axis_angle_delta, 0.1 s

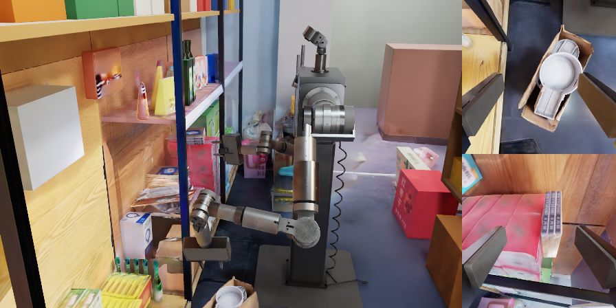R 483 -245 464, 88 -45 -16, 15 -6 99, 57. L 364 513 295, -3 -47 -88, -100 -5 6, 61. Camera 132 1705 1155, 13 -93 -34, -99 -14 0

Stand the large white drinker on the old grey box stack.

right position: -3.8 0.5 -0.7; rotation: 0.14 0.29 0.95 14.2; gripper: 5.6
left position: -3.1 3.5 -4.0; rotation: -0.56 -0.12 -0.82 12.4; gripper: 6.0
